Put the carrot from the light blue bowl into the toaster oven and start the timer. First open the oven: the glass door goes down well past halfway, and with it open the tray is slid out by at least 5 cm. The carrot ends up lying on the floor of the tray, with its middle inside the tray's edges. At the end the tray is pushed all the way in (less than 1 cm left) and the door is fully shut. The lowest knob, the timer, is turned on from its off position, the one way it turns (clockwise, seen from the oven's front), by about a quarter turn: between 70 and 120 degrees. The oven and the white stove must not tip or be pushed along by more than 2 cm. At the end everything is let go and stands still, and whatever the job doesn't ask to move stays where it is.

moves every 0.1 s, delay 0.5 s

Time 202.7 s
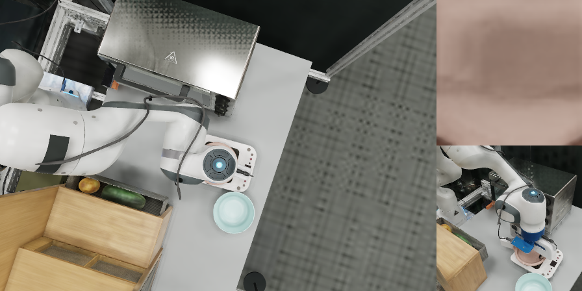C587 R498723249498600499406499534079e401608269

R505500505501504498500
R504500505501504499500
R504500505501504499500
R504500505501504499500
R504500505501504499500
R504500505501504499500
R504500505501504498500
R504500503501503499500
R502500501
R501500500
R501500500500501499466
R501500500500501499466
R501500500500501499480
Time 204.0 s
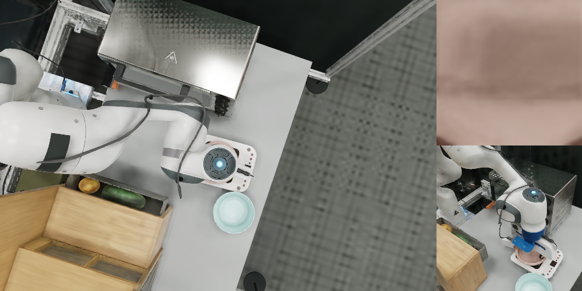C587 R498723250499600500407499537079e401608269

hold
hold
hold
hold
hold
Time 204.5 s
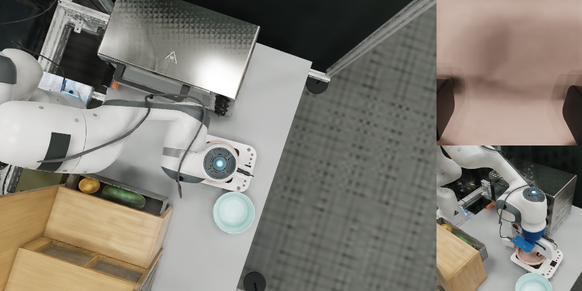C587 R498723250499600500407499538045e402608270

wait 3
R499489501
R499477501
R499463500
R498451500
R496443501
R495441502500497501500
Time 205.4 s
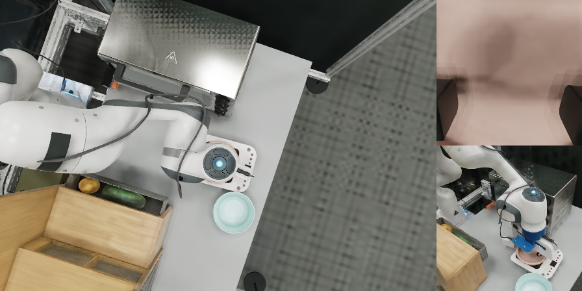C587 R499723250500600500408500539045e401607270

R491448505502495497517
R489456508505492493517
R483472513507490487508
R477486515509488482500
R471497518510487477500
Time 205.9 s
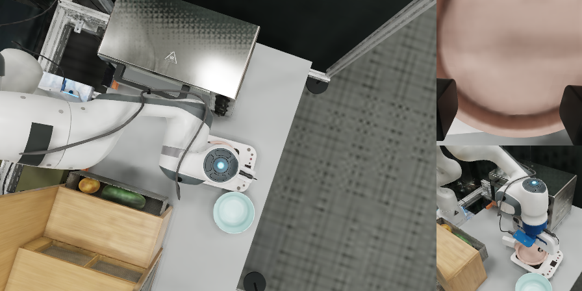C587 R500710250501600500409501541045e397604273

R467503520510486475500
R466504520509486475500
R467503521508486475500
R472500520507487476500
R476499520506488477500
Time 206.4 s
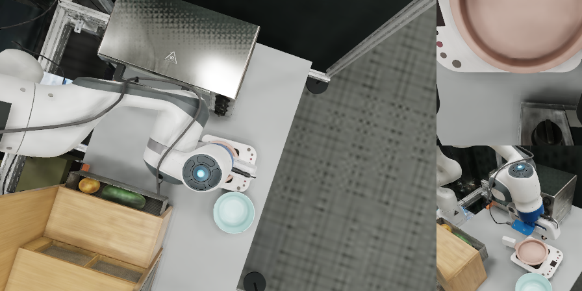C587 R499701257523596518407516534061e388599280

R481500522506488477500
R484501526506488478500
R491504531505488478500
R496506534504489479500
R504508534501492483500
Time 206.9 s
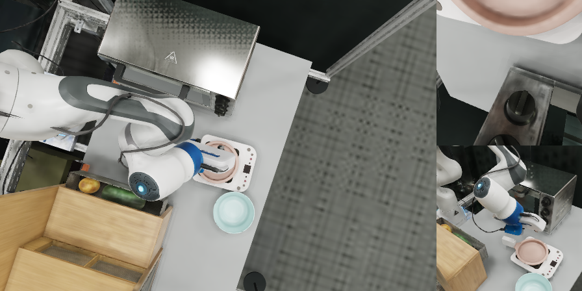C587 R490705264549579536413541527061e382597284

R511511532498494487500
R515513529497495491500
R517514525497496493500
R515510515497496495500
R513506507498497496500
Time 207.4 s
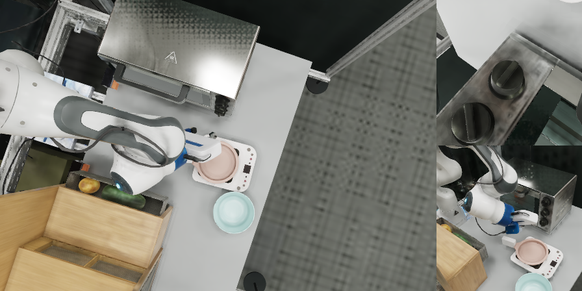C587 R488708274562563546423559523061e381597285

R510502501498498497500
R508500499498498497500
R507499499498498497500
R507499500498498497500
R506499500498498497500
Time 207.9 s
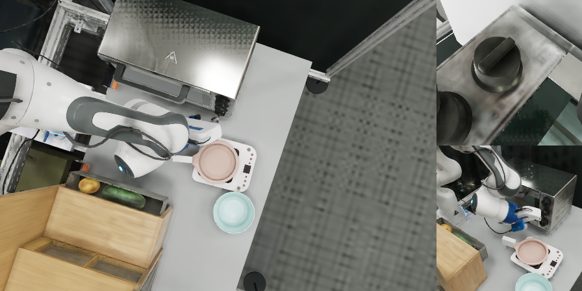C587 R491712283565559548426564521061e384598285

R506500500498498497500
R510503502498498497500
R513505504498498497500
R517508506498498497500
R519510507498497498500
R520511508498497498500
R521511508498498498500
R521511508498498497500
